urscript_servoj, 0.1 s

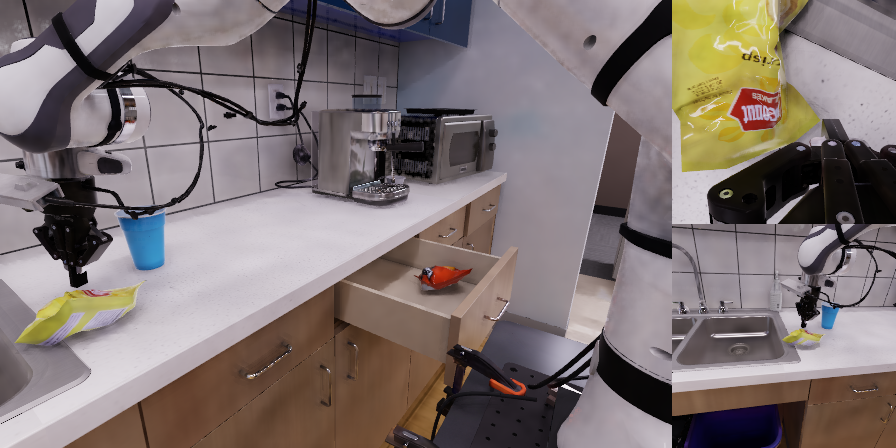R joints 5 48 13 -77 -9 128 86, 734 190 242, 6 6 -100, 93 35 7, 0. Camera 87 394 508, 55 -78 -31, -82 -58 0
servoj([0.0808, 0.8359, 0.2198, -1.3483, -0.1595, 2.2347, 1.5054])
rq_move(254)

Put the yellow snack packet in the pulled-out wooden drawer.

servoj([0.0740, 0.6539, 0.2188, -1.5133, -0.1549, 2.2589, 1.5357])
rq_move(136)
